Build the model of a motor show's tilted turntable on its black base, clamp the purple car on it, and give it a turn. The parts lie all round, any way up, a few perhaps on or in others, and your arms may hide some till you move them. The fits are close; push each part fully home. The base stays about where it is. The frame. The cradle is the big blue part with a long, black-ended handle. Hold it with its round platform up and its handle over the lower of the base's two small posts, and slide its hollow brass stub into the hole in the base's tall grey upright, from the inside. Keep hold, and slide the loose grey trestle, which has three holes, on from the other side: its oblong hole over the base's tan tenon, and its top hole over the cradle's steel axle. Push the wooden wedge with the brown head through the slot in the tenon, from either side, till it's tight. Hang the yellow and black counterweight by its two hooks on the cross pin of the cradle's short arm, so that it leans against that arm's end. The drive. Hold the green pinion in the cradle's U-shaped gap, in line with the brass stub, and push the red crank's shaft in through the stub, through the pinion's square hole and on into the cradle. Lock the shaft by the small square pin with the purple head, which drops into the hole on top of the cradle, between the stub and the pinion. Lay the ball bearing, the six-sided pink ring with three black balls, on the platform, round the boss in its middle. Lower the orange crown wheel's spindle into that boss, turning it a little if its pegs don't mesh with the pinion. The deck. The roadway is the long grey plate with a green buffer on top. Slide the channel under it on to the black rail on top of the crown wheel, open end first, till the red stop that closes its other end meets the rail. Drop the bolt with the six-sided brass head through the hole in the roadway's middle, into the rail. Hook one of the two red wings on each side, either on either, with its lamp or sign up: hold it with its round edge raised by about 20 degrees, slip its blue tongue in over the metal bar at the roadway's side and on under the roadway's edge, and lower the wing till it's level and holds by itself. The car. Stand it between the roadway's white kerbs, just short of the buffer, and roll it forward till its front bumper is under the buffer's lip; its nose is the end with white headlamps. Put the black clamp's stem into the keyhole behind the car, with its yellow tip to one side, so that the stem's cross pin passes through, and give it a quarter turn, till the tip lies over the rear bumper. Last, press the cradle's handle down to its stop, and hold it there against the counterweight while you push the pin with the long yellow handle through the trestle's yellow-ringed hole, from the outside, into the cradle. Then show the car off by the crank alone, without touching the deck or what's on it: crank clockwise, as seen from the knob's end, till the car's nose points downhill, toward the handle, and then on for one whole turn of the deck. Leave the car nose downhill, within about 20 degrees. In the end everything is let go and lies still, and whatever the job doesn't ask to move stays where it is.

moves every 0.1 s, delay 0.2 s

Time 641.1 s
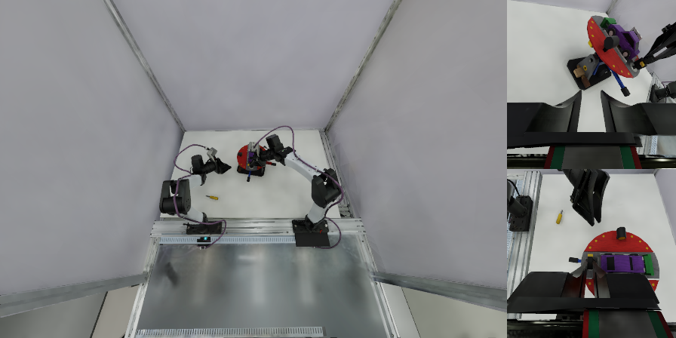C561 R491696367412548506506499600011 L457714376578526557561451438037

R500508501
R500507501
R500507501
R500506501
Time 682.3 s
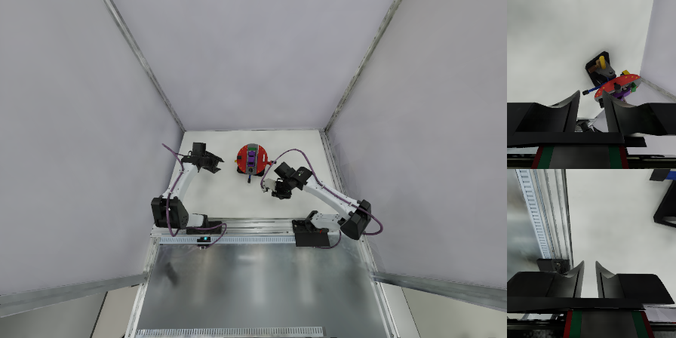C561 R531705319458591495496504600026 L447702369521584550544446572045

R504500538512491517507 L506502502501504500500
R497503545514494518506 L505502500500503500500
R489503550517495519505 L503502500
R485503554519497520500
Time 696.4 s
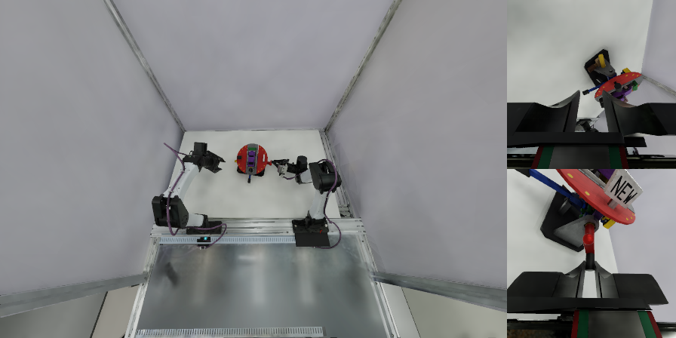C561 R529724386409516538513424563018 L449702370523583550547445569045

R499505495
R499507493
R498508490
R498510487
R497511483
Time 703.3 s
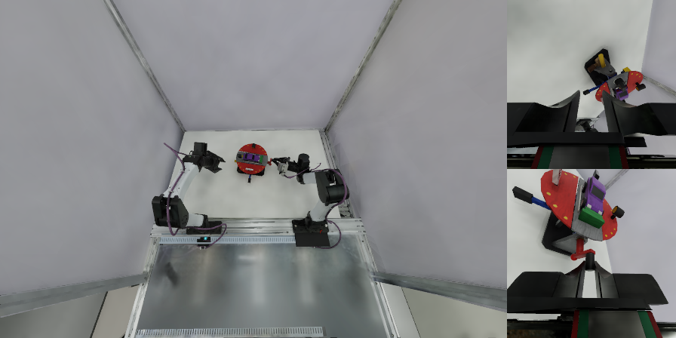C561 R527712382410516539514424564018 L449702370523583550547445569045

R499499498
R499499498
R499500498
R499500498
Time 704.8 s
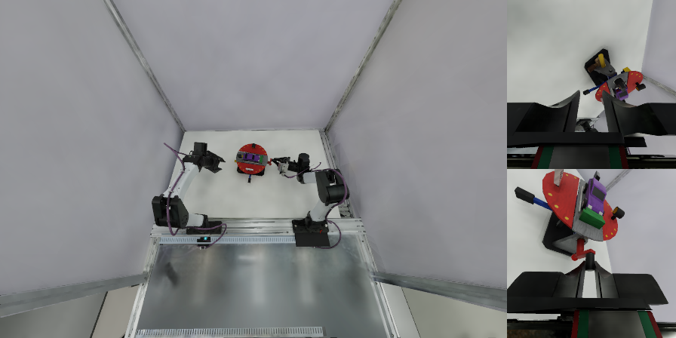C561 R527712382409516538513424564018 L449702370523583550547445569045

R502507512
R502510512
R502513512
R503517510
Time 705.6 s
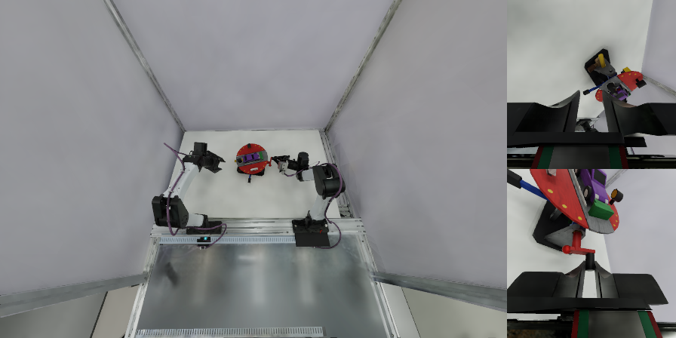C561 R528716388409515539513422561018 L449702370523583550547445569045

R500527491495501500490
R499525486496501500490
R498522482497501501490
R497516480
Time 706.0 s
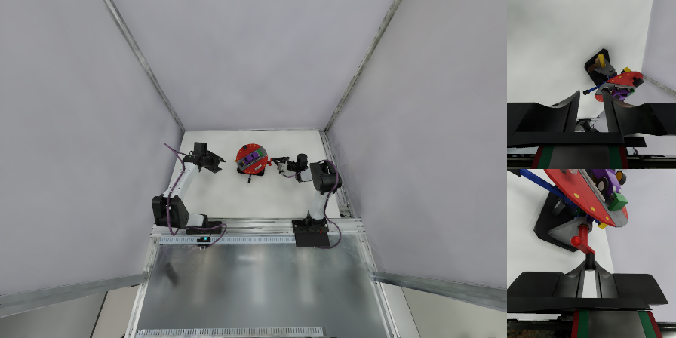C561 R529722388409516539513423562018 L449702370523583550547445569045

R497512479
R497505480
R498502480499503500490
R498499481499504500490
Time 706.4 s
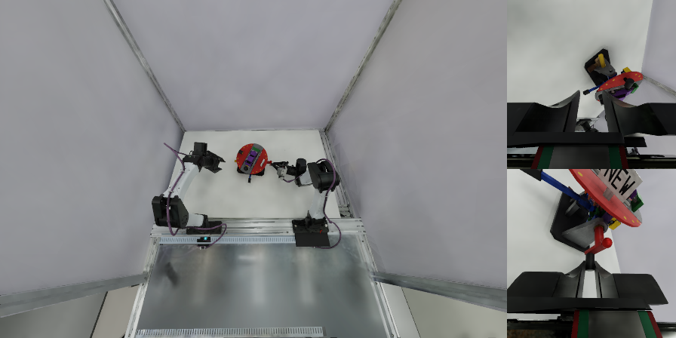C561 R528727382409516537513424563018 L449702370523583550547445569045

R498496480498504500490
R498493480497503500490
R499491482496503500490
R499488484495503500490
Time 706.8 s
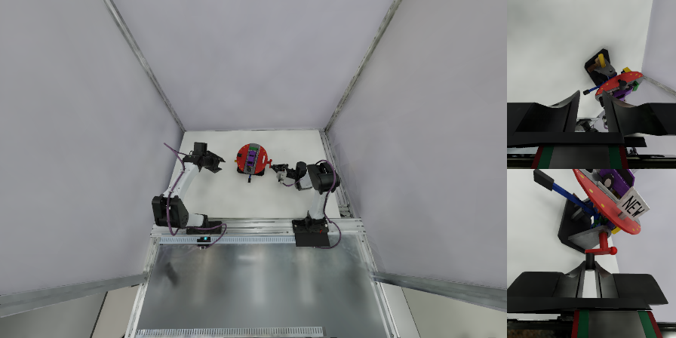C561 R527725377409515538513422561018 L449702370523583550547445569045

R499487486495503500490
R500486490495503500490
R501486492494503500490
R501487496494503501490
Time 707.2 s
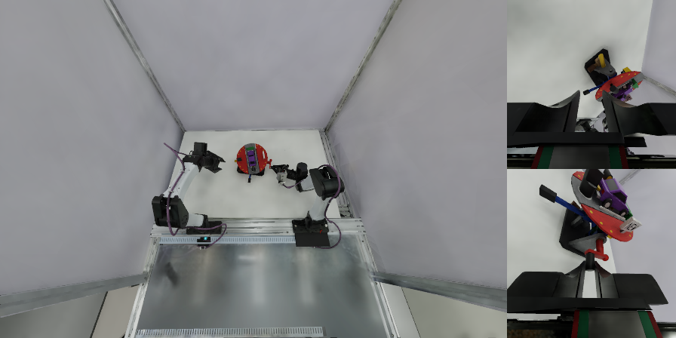C561 R526720374409514538513421560018 L449702370523583550547445569045

R501486498494503501490
R501487503494502501490
R502483507496501501490
R503482512497501501490
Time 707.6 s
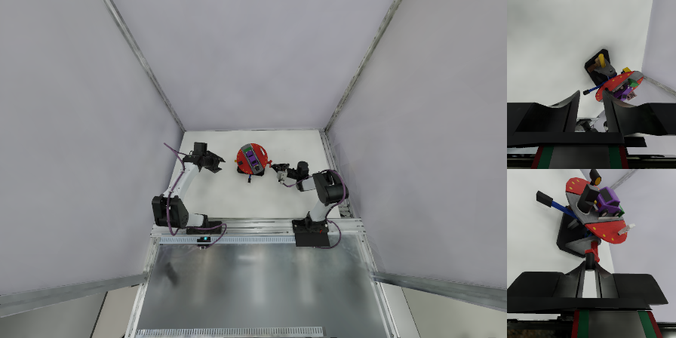C561 R526716374409516539513423562018 L449702370523583550547445569045

R503482515
R503486518
R504490519
R504496519
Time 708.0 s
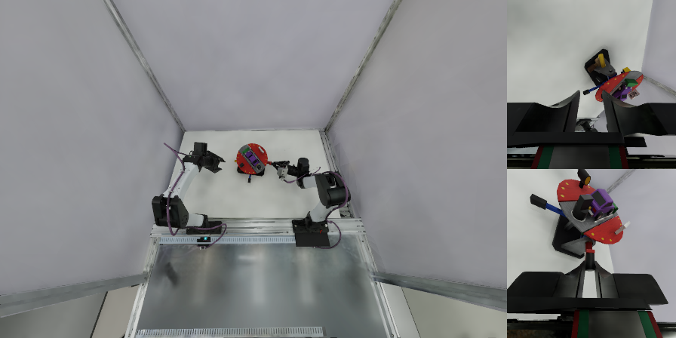C561 R527713377409516538513424563018 L449702370523583550547445569045

R503500520
R503505520
R503509519
R503513517
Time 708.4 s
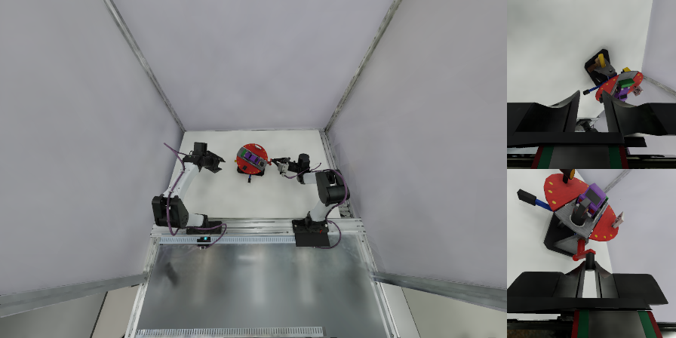C561 R527712382409516538513425564018 L449702370523583550547445569045

R504517515500503500490
R503520511499503500490
R502522507499503500490
R501524502498502500490
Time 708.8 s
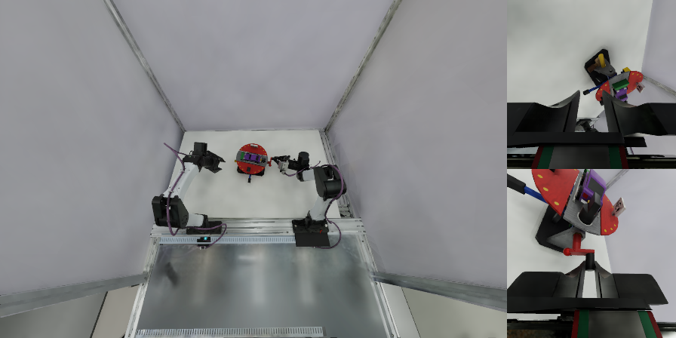C561 R528714387409515538513423563018 L449702370523583550547445569045

R501526498497502500490
R500526493496502500490
R499526488496502500490
R499521484497502500490
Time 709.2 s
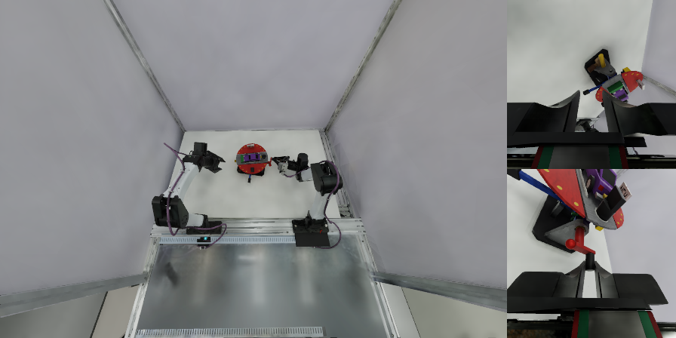C561 R529720388409515538513422562018 L449702370523583550547445569045

R497517482498502500490
R497512480
R497508481
R498503482500504500490
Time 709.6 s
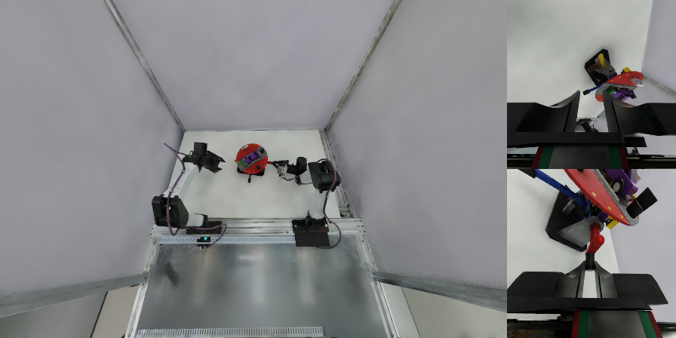C561 R528726384409516537513424564018 L449702370523583550547445569045

R498500482499504500490
R499497482498504500490
R499495481497504500490
R499491482496504500490
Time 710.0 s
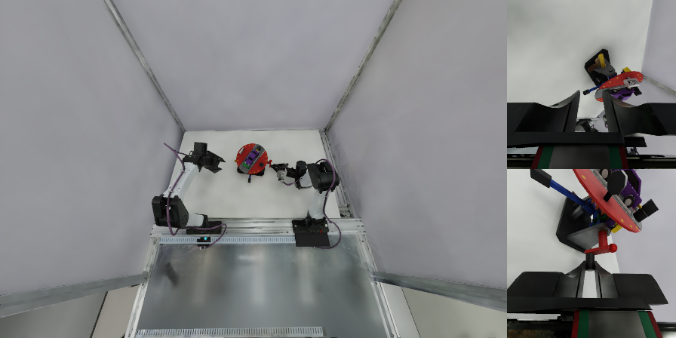C561 R527726379408515537512422562018 L449702370523583550547445569045

R499489483496504500490
R500488487496504500490
R500489490495504500490
R501491493495503500490
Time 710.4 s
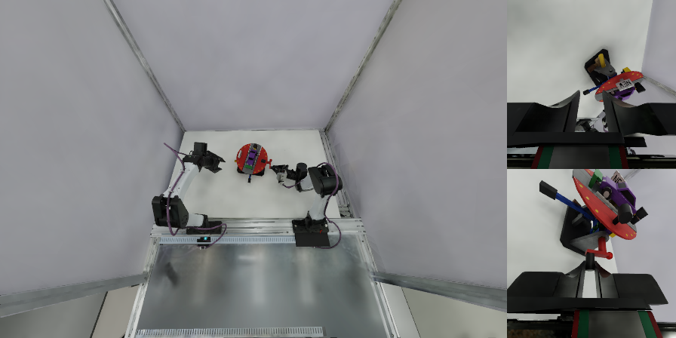C561 R526722374409514538513422561018 L449702370523583550547445569045

R501493494495503500490
R501496496495503500490
R501498496495503500490
R501500497495502500490
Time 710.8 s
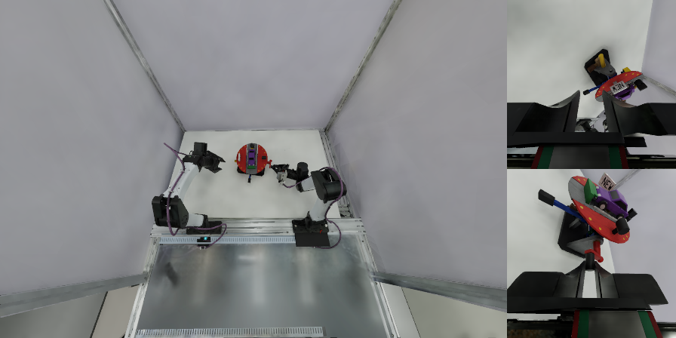C561 R526718373409514539513421560018 L449702370523583550547445569045

R501500497495502500490
R501501497496502501490
R501500497496502501490
R501500497496502501490
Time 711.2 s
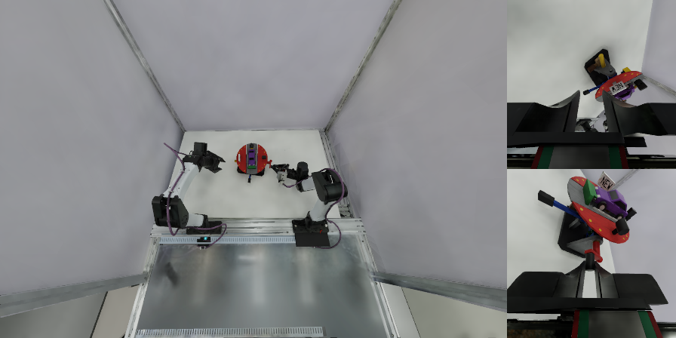C561 R526718373409515539513422561018 L449702370523583550547445569045

R501501497496502501490
R501501497496502501490
R501501497497502500490
R501501497
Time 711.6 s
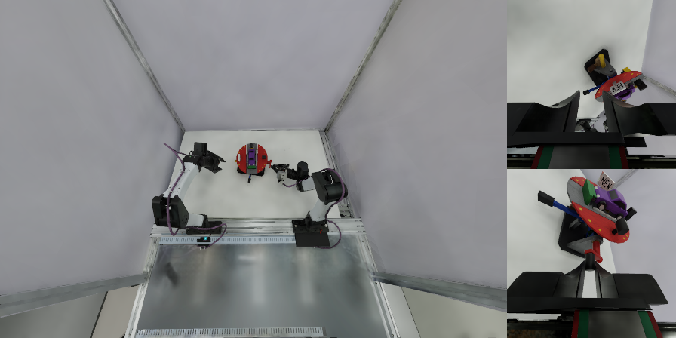C561 R526718373409515539514423562018 L449702370523583550547445569045

R501502497
R500502497
R500503497
R500503497
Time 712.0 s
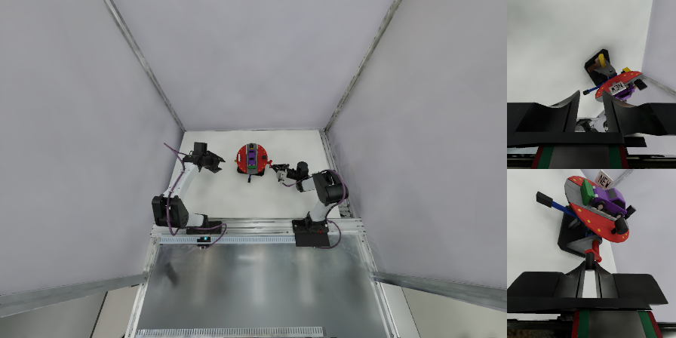C561 R526717373410516540515424563018 L449702370523583550547445569045

R500501499
R500500500
R500500500500500500532
R500500500500500500532
R500500500500500500529
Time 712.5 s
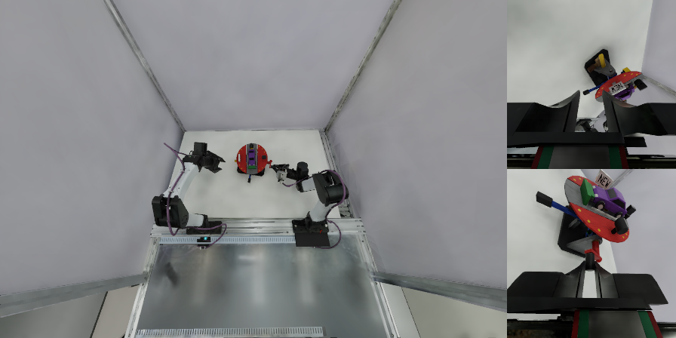C561 R526717373410516541515424563019 L449702370523583550547445569045

R500498503
R500497505
R500497505
R500497505
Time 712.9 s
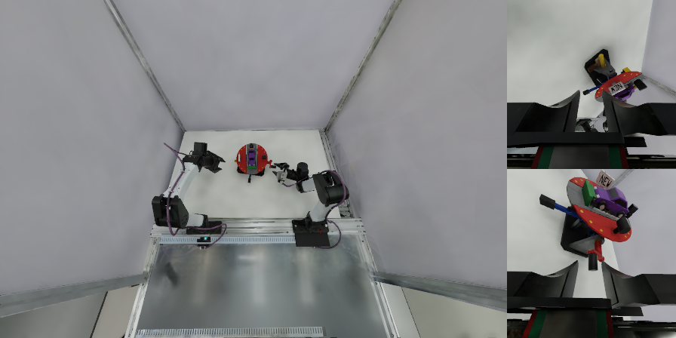C561 R526718372410517540515426565048 L449702370523583550547445569045

R504496503
R509495501
R514494498
R518494495
R521496491
R520501487
R517503487
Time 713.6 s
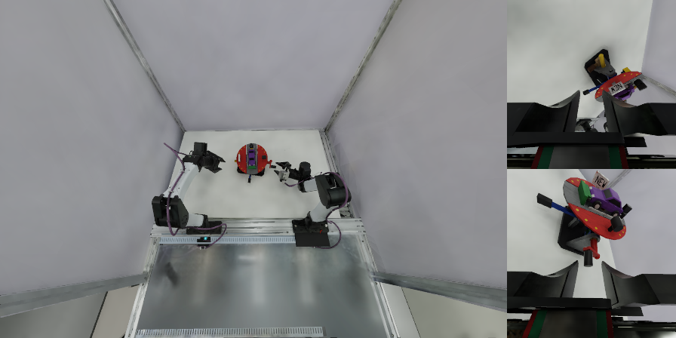C561 R530715372410515541516424563048 L449702370523583550547445569045

R514504488
R511505489
R510506490
R510506490
